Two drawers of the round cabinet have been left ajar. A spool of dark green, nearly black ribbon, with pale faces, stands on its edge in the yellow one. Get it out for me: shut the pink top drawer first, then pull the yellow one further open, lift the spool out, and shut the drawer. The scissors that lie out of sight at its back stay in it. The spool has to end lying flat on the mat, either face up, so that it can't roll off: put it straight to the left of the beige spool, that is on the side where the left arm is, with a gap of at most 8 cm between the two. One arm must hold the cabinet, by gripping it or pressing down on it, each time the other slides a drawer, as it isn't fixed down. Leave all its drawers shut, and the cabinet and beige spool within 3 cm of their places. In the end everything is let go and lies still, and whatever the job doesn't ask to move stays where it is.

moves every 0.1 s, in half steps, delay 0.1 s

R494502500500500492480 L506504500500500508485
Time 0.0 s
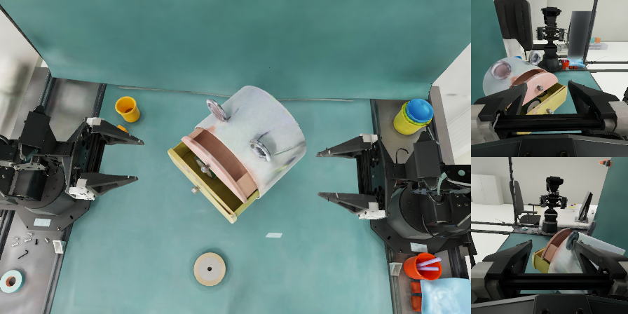C568 R536639297400499503503494600066 L452641305600504496496497400067

R486502503499500486480 L514510499501500516485
R474500506498502474489 L526512500502500526491
R466500506498502464500 L534510500502500534500
R468500508498506460500 L534514500500496538500
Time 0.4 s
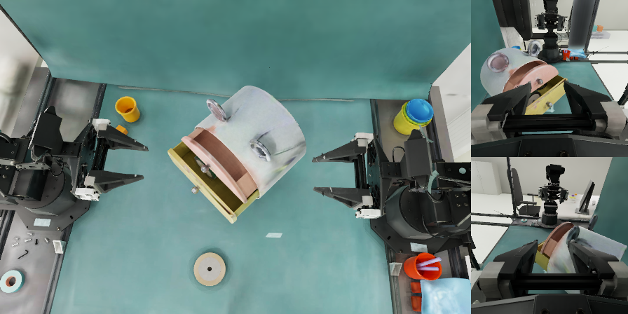C568 R534641298401511504504493600047 L454645305599517496497497400053

R472500506496508460500 L532518498500492540500
R473498510494518466500 L526516496502488532500
R480496505499512480500 L524506499509486519500
R478492505503516482500 L530504500513480515500
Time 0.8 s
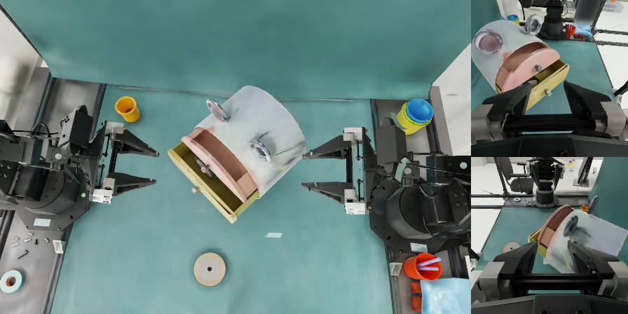C568 R530644300407535510510497599047 L458651304592540500503491400053

R475492514499526482500 L536508500513472513500
R473494512499530482500 L538510498511466511500
R471494514499534486500 L538508496510462507500
R471492516497538488500 L536506498508460503500
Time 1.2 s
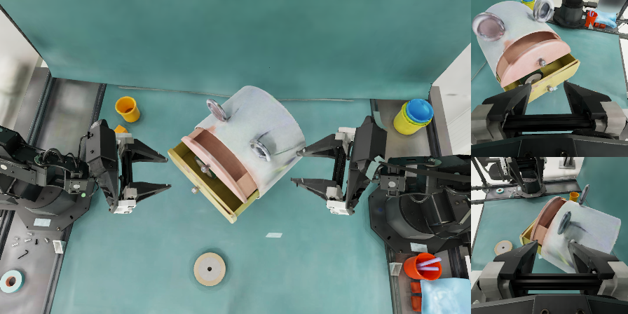C568 R526645303415546525527499596047 L463657303584551517523495403053

R473492516497538490500 L534504498506458502500
R475490516498538494500 L534502498506458500500
R483488509500524498500 L524494501506472498500
R482486507500522500500 L520492501506476496500
